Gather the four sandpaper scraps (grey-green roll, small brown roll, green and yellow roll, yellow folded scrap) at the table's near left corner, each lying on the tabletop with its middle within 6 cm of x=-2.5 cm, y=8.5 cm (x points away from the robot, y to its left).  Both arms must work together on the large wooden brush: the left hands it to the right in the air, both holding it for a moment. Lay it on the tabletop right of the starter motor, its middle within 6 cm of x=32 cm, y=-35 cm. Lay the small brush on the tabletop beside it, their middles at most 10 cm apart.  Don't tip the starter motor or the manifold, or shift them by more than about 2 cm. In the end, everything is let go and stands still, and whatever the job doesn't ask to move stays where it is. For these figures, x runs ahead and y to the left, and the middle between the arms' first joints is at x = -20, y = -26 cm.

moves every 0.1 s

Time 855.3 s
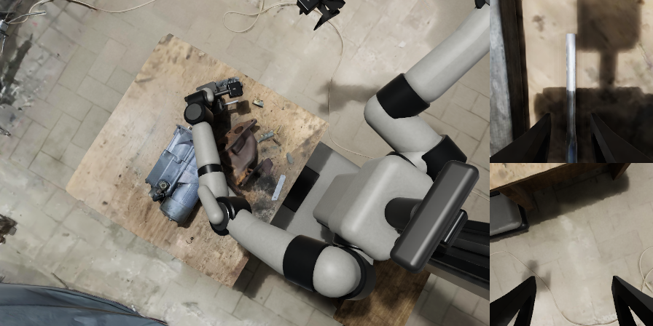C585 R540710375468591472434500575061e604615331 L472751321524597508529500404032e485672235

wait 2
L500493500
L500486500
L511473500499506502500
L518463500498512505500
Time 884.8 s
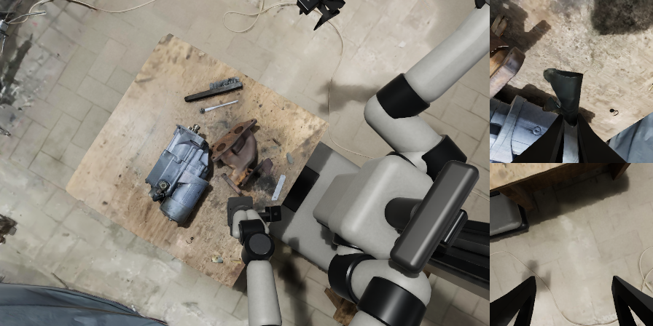C585 R540710375468591472434500575061e604615331 L484720228477597498505500400010e516615163

L459499442501506508500
L461507444501506509500
L463515445501506509500e519513483
L474534459500504506500e490509497
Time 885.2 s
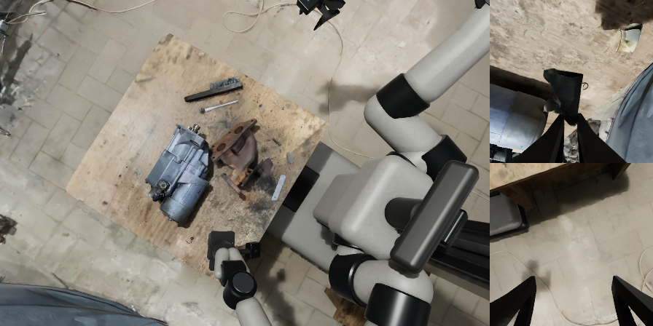C585 R540710375468591472434500575061e604615331 L468724207465594503495501400010e526619155

L485550469500501503500
L501556484499502500500
L502549496499502501500
L500537502
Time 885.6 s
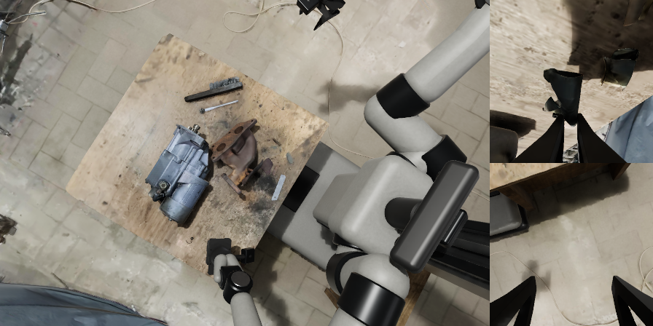C585 R540710375468591472434500575061e604615331 L467744200464593503495501400010e512623160

L501530502e476521506
L499519502e488517498
L502514495500499501500
L506509492
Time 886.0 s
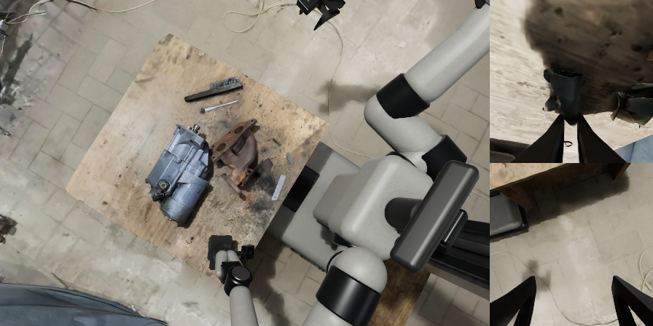C585 R540710375468591472434500575061e604615331 L467751201464593504494501400010e505628162

L498501498
L496498501
L496498500
L496498500
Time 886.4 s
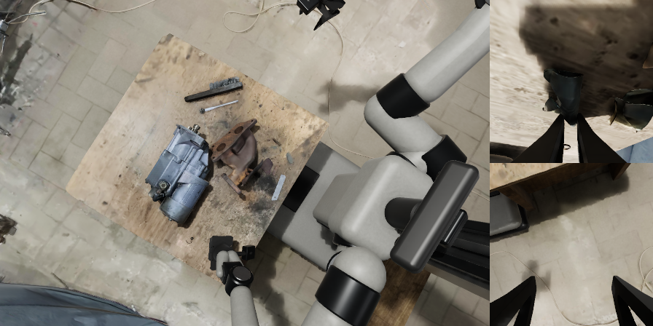C585 R540710375468591472434500575061e604615331 L467752201463593503494501400010e505628162

L498499500
hold
hold
hold
hold
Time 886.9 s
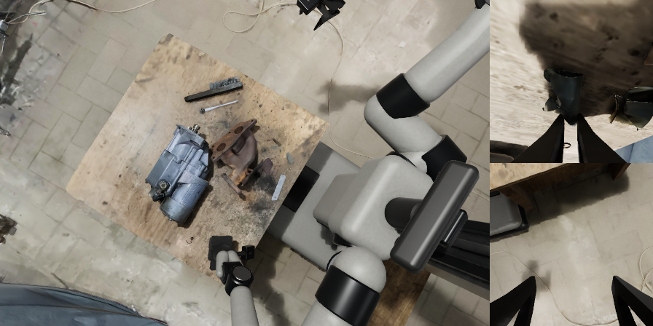C585 R540710375468591472434500575061e604615331 L467752201463593504494501400010e505628162

L500500500500500500523
L500500500500500500523
L500500500500500500515
hold
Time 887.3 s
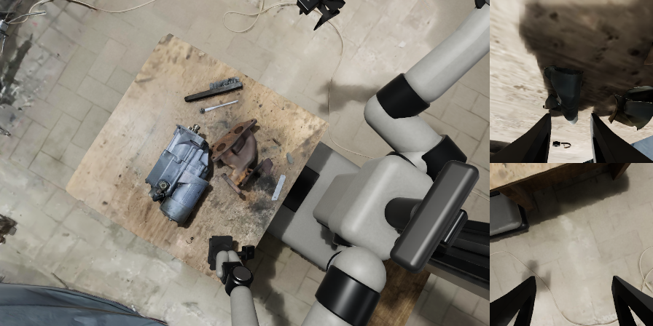C585 R540710375468591472434500575061e604615331 L467752201463593504494501400031e505628162

hold
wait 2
L500493500
L500486500
L511475507499501499500
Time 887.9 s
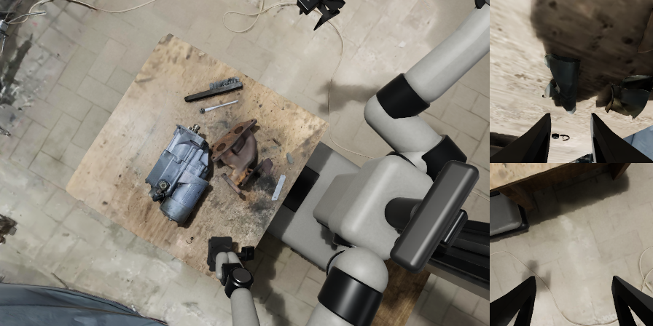C585 R540710375468591472434500575061e604615331 L467748201462593503494501400032e508627160

L521469515499503497500
L540477527500505494500
L548487532499506493500
L557496539499507491500
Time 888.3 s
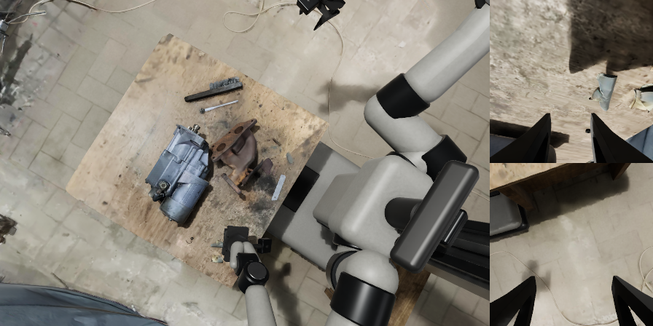C585 R540710375468591472434500575061e604615331 L483740212470595505488501401032e514624158

L556498541498507491500
L551499546498507491500e473517509
L551501548498507490500e464525516
L548504550498507489500
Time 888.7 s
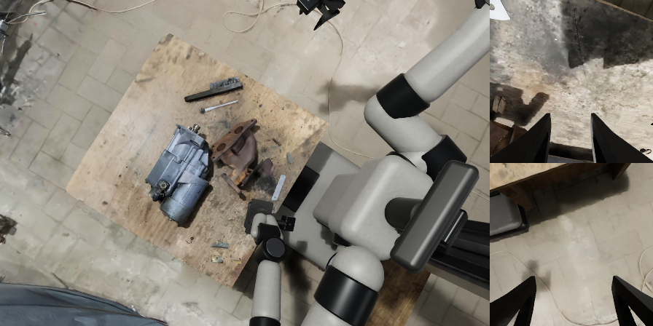C585 R540710375468591472434500575061e604615331 L502739231481598505478501402032e503630163

L545504552497507489500
L535500559498508491500
L535500556498508490500
L529503547498506491500
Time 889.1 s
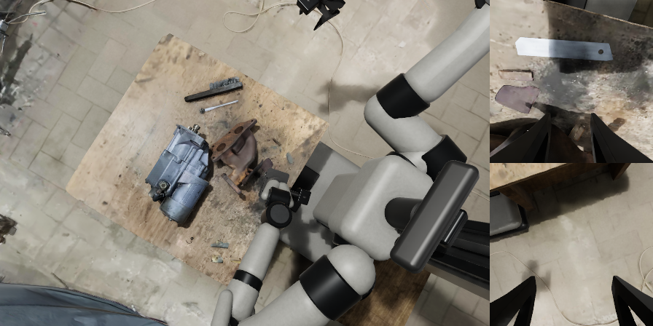C585 R540710375468591472434500575061e604615331 L514739254493600503469501405032e487643179

L523505539498505493500e479523545
L519509527498504495500e486516539
L512509523499504497500
L506509512
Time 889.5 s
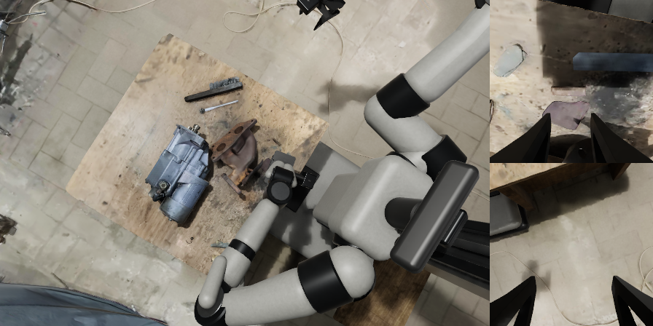C585 R540710375468591472434500575061e604615331 L519743265499600502465502406032e482651192

L504509503
L505506498
L504503498
L503501498
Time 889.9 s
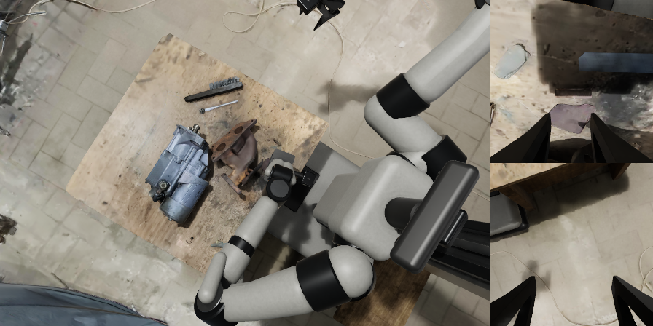C585 R540710375468591472434500575061e604615331 L519744265499600502465501406032e481653193

L503501498
L503501498
L502501499
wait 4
L501506498499500500516
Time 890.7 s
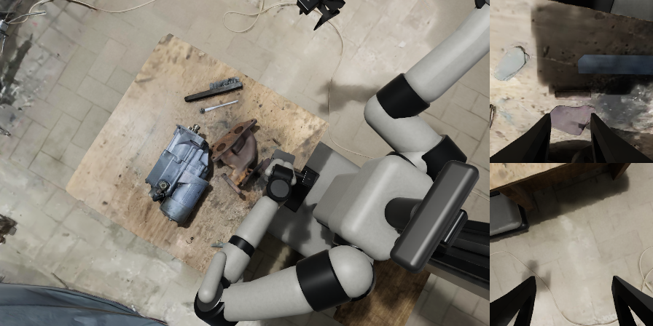C585 R540710375468591472434500575061e604615331 L519745265500600501465501406035e481653193

L502512497499501500516
L502515498500502500509
L500515501
L500513502
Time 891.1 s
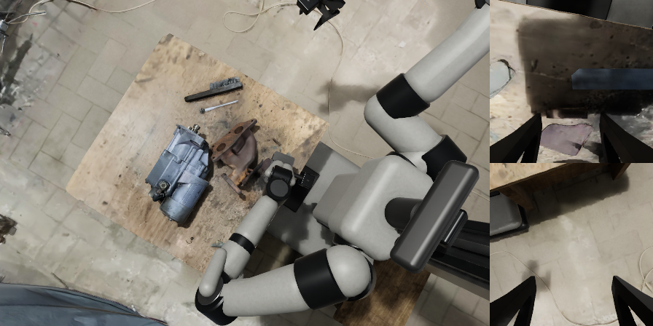C585 R540710375468591472434500575061e604615331 L520751264500600500464499407046e481656195

L500511501
L500506502
L499503503
L500501503
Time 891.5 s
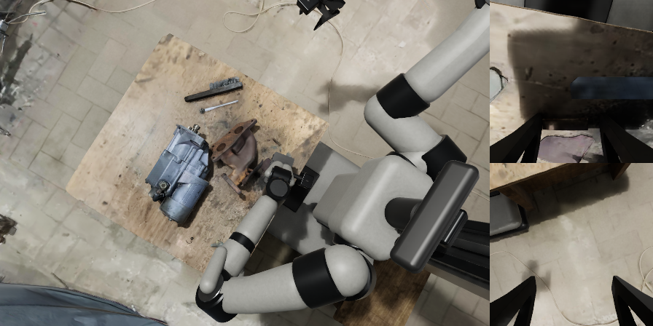C585 R540710375468591472434500575061e604615331 L520753263500600499464499407046e481658195

L499501503
L500501503
L500501502
L500501502
L499501503
L499501503
L500501502
L500501503501500500495
L500500502501500500495
L499500502501500500492
L499500501501500501492
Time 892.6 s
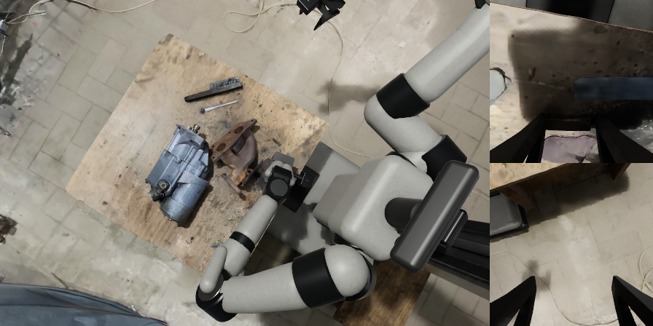C585 R540710375468591472434500575061e604615331 L520753264500600500464500407038e481658195

L499500501501500501492
L499500501501500500492
L499499500500500500492
L500498501500500500495
